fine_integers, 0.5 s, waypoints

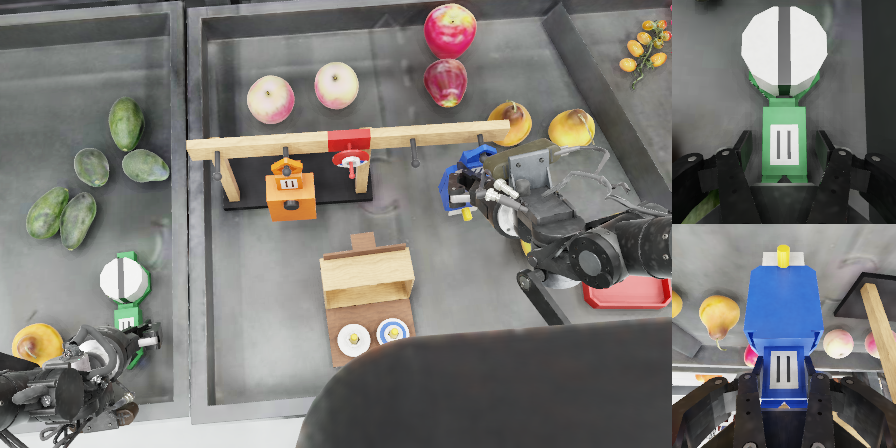R 488 -165 185, 70 14 -70, -20 98 0, 39. L 285 382 17, 43 5 -90, 12 -99 0, 63. Camera 101 48 1053, 33 0 -94, -1 -100 0
48781,-16481,18488,-2307,23378,1017,3907,28487,38152,1740,-30351,-1831,-6856,6333

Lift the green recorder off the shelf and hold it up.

48796,-16430,18525,-2305,23361,1044,0,28437,38105,1721,-30341,-2078,-6796,908
